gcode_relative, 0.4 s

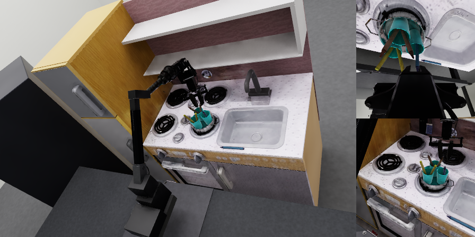R 376 -23 126, -51 -25 -82, 40 -92 4, 16. Camera -199 -510 749, 52 57 -64, 36 -82 -44

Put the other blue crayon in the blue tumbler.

G91 G1 X-34.0 Y-46.8 Z-10.6 A5.7 B-6.5 C-31.5 S22.6
